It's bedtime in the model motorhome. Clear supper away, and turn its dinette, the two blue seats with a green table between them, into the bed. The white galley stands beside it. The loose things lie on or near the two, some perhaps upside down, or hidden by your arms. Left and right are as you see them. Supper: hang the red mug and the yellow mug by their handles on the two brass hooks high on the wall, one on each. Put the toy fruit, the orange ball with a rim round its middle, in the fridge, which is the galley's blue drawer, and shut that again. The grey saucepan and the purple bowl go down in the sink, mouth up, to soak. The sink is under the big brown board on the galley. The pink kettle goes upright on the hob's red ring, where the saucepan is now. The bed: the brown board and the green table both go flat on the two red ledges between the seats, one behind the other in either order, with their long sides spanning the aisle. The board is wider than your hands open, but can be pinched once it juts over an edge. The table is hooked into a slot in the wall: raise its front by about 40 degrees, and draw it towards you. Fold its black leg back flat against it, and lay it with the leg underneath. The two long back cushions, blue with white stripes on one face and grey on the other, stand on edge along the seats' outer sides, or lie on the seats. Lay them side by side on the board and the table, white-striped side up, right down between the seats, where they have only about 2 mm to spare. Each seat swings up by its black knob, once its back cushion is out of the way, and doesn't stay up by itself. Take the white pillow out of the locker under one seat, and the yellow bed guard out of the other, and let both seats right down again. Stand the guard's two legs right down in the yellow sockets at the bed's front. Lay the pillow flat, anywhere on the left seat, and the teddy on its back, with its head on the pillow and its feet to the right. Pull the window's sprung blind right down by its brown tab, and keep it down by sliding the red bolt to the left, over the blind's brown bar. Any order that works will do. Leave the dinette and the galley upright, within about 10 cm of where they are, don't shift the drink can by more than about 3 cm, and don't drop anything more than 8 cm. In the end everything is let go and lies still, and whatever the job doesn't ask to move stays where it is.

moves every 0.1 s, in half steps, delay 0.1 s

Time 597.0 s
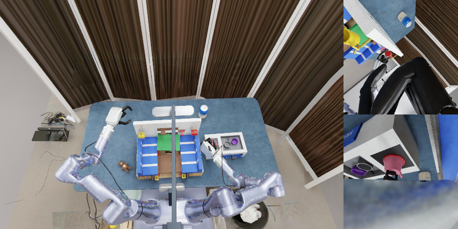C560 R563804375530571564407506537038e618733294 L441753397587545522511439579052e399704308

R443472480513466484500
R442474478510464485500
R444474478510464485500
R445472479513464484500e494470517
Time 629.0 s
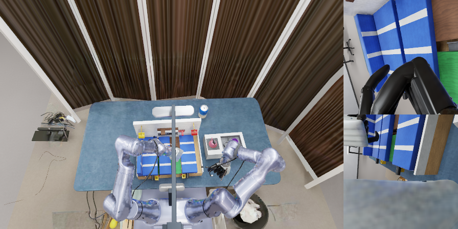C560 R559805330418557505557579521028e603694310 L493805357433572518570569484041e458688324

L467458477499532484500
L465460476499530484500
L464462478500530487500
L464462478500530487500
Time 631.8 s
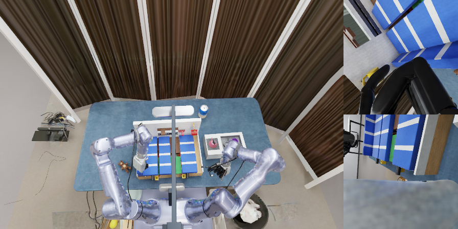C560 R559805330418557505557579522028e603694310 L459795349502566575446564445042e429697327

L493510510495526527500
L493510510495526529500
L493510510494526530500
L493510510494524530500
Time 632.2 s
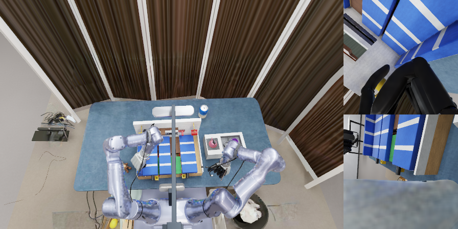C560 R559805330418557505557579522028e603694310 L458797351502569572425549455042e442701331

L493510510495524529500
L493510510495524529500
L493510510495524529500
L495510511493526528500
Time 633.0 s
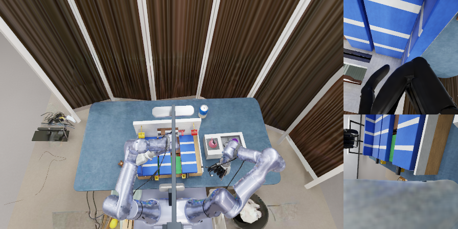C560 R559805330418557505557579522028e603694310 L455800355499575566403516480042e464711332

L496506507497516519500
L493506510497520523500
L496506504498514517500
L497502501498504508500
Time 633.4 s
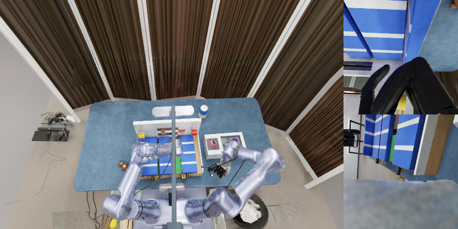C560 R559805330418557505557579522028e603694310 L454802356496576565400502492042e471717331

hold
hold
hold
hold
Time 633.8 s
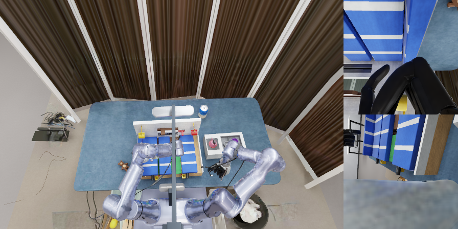C560 R559805330418557505557579522028e603694310 L454802356495577564400500493042e472719330

L479520505
L459540511
L463538506
L483538507
L496542512
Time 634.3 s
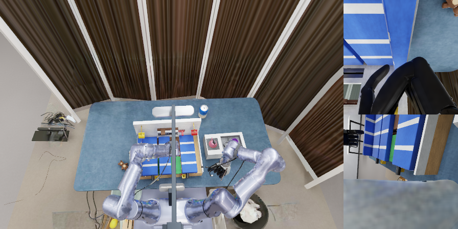C560 R559805330418557505557579522028e603694310 L448808358495577564400499493042e469722331

L500532509
L498514504501500498460
L498504499501500498460
L498500499500500500482
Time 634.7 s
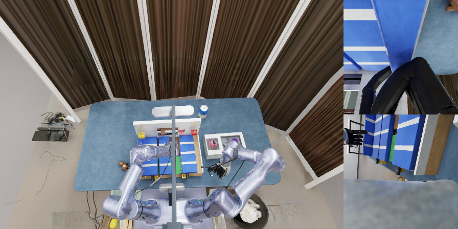C560 R559805330418557505557579522028e603694310 L448813360496576564400500493024e470726331

L500502500500500500481
L500502500500500500481
L500502500500500500481
L500484500
L500468500
L500456500
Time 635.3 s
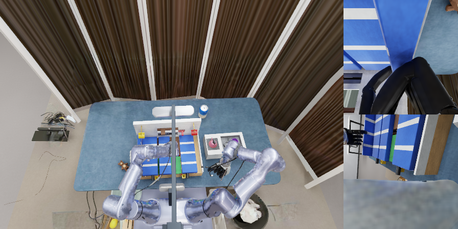C560 R559805330418557505557579522029e603694310 L448811360496576564400500494025e469724331

L500456500
L500474500
L499490502
hold
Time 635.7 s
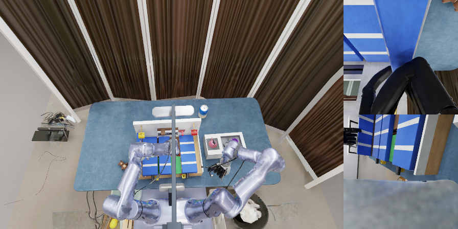C560 R559805330418557505557579522029e603694310 L448805360496576565400500494025e467718332

hold
L507494495496500485490
L513490488495500470490
L513488488497498465490
L514488489497498465490
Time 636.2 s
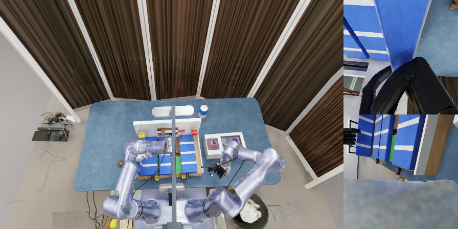C560 R559805330418557505557579522029e603694310 L450804358506578563401513494025e461712333

L513488491498498463490
L510490494498498463490
L509492496500496464490
L510494498502496465490
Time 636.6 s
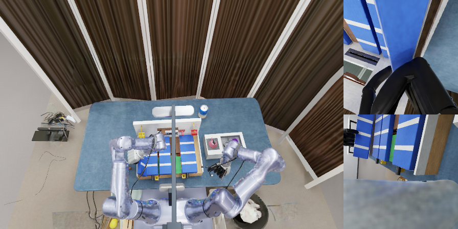C560 R559805330418557505557579522029e603694310 L453802356525575562408537492025e445703332

L509496500503496463490
L507498504505496464490
L510500507506496465490
L513502509506496465490
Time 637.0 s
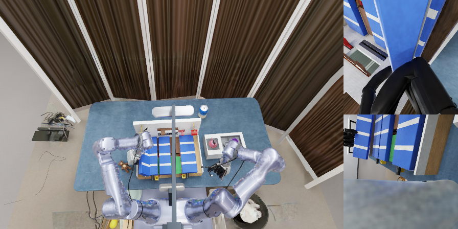C560 R559805330418557505557579522029e603694310 L455802356542565564420560491025e429698328

L516504513507498463490
L517506515509498464490
L515516514507498472490
L515522510505498480490
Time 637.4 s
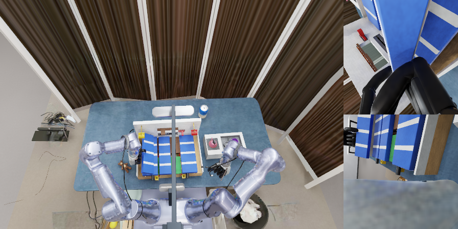C560 R559805330418557505557579522029e603694310 L458803359555550567437578494025e417699322

L515520505505500485490
L511518501502500492490
L505518498
L506516501
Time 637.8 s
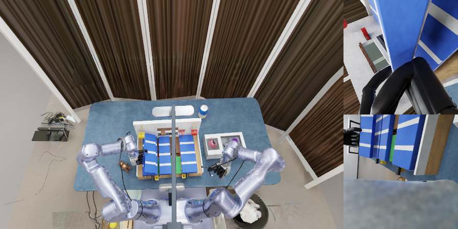C560 R559805330418557505557579522029e603694310 L460807360559543568444583496025e413702322

L505514503
L505514503
L505512503
L504506502
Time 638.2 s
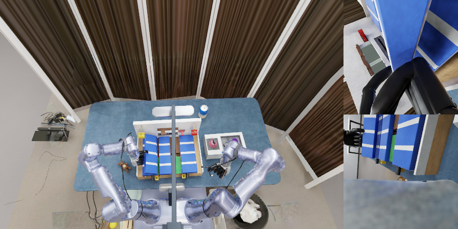C560 R559805330418557505557579522029e603694310 L461810360559543568444583496025e414705323

hold
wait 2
L501500503501500498522
L502500501501500498522
L500500500500500500516
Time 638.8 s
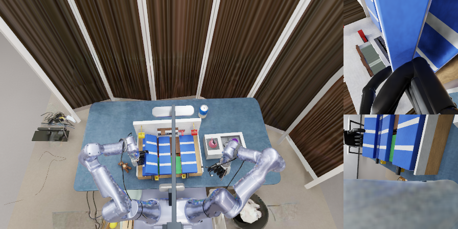C560 R559805330418557505557579522029e603694310 L461811360559543568444583496029e414705323

L500500500500500500505
hold
hold
hold
L477482497496496498500
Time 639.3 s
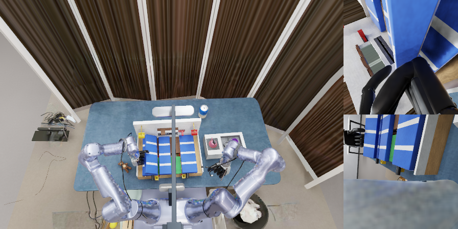C560 R559805330418557505557579522029e603694310 L461811360559543568444583496034e413705322

L453464495494494495500
L456460498487482489540
L476466499480474486540
L491472500479472483537
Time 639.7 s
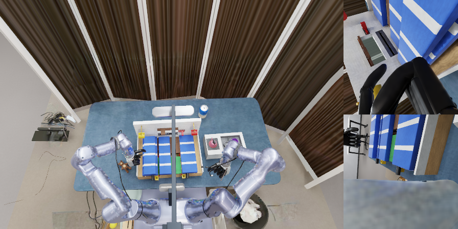C560 R559805330418557505557579522029e603694310 L456805358557545569450585486061e409702318

L494476499479472483523
L495478497477472484511
L496476498477472484500
L497478496478472482500
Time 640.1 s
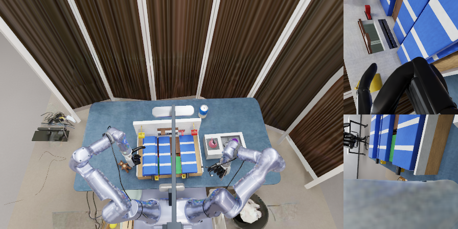C560 R559805330418557505557579522029e603694310 L455800357549550571466587464088e406703316

L498480495478474482500
L498484495478474482500
L500486496478472482500
L500490496479472483500
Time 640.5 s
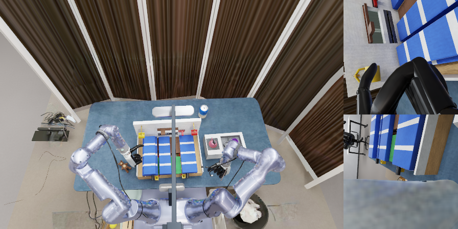C560 R559805330418557505557579522029e603694310 L455795356542555572486582445088e404706315

L500490496479472483500
L502494496479472483500
L501496498479470485500
L504498497479470485500
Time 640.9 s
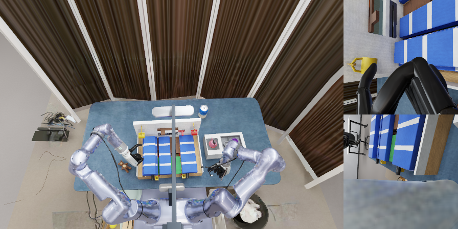C560 R559805330418557505557579522029e603694310 L455794356534561571508574433088e402709314

L504500497481472484500
L504504497481470484500
L504506497480468486500
L507506499480470486500
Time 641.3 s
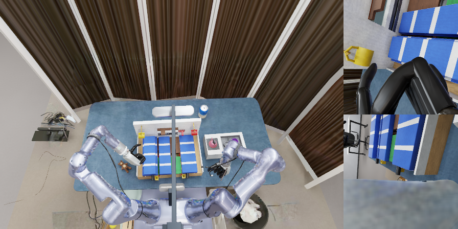C560 R559805330418557505557579522029e603694310 L456794355526568569531561427088e399714312

L506508501483470485500
L506510501484468487500
L506512501482468487500
L509512500482470487500
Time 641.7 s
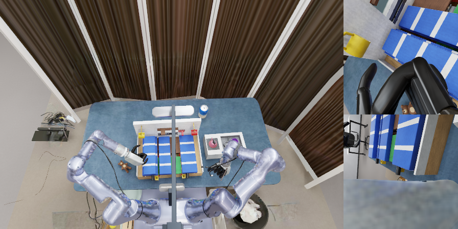C560 R559805330418557505557579522029e603694310 L457795356517575564553548430088e397718309

L508514502481468488500
L508512502481468488500
L509510500481468488500
L509510500480470490500
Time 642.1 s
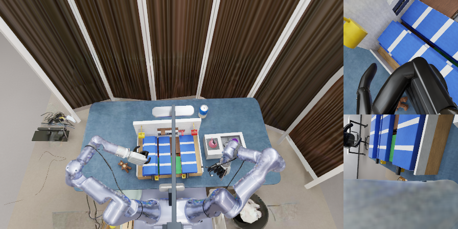C560 R559805330418557505557579522029e603694310 L459798356510582556572533439088e394721306

L508512502480470490500
L507512504479470492500
L508512502479470492500
L510512503479470492500
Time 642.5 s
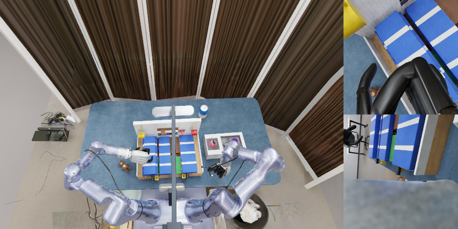C560 R559805330418557505557579522029e603694310 L460800357504589545586520453088e392723303

L508512502477468493500
L509512504476470495500
L506512505478470495500
L508510506478470495500
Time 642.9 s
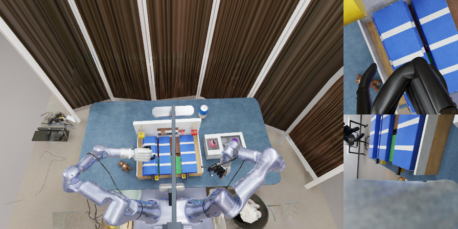C560 R559805330418557505557579522029e603694310 L462802358500596530595509471088e391724301

L507510504478472495500
L503506504487484498500
L503508504487484498500
L507510504479476496500
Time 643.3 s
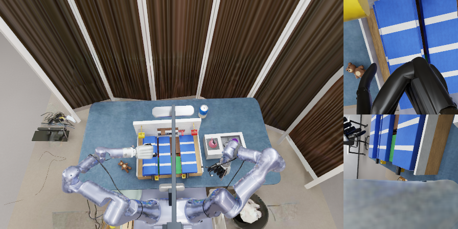C560 R559805330418557505557579522029e603694310 L463804359498599516599504487088e391724301

L505506503486484497500
L507506504486482497500
L506508505479474496500
L505504503487484498500
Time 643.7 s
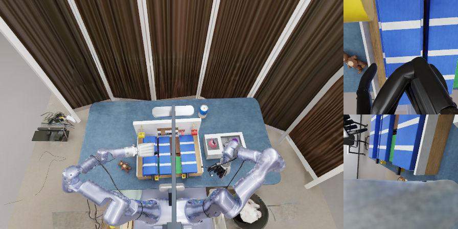C560 R559805330418557505557579522029e603694310 L464806360499600503600500503088e391723301

hold
Le498508495
Le498508495
hold
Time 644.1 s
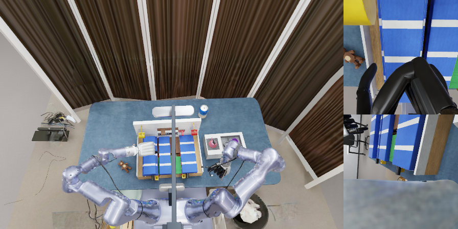C560 R559805330418557505557579522029e603694310 L465806360500600499600500507088e391724301

hold
hold
hold
hold
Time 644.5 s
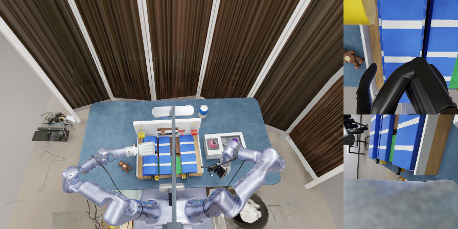C560 R559805330418557505557579522029e603694310 L465806360500600500600500507089e391724301

hold
L500522500
L501538498
L498540495
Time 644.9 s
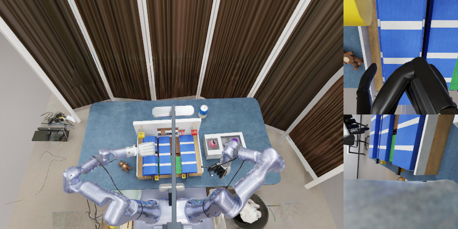C560 R559805330418557505557579522029e603694310 L465808360500600500600500507089e391726301

L499532497
L499526497
L499522497
L498518499
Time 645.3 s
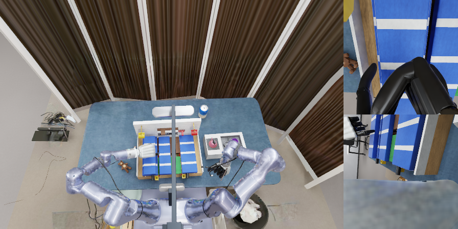C560 R559805330418557505557579522029e603694310 L465814360500600500600500507089e392731301

L498510499500500500460
L498504499500500500460
L498502499500500500460
L500500500500502500460
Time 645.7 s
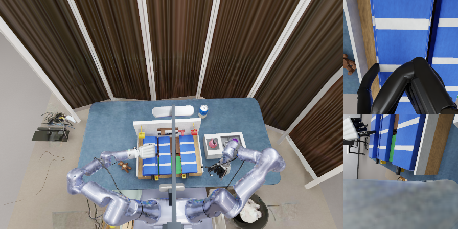C560 R559805330418557505557579522029e603694310 L465816360500600500600500507076e392733301

L500500500500502500460
L500490500
L500478500
L500480500
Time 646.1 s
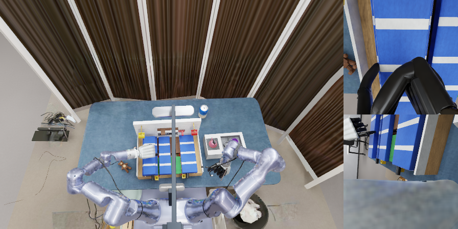C560 R559805330418557505557579522029e603694310 L465815359500600499600500506076e392732301

L501490503
hold
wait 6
L530498504500500496490
L560496505500500491490
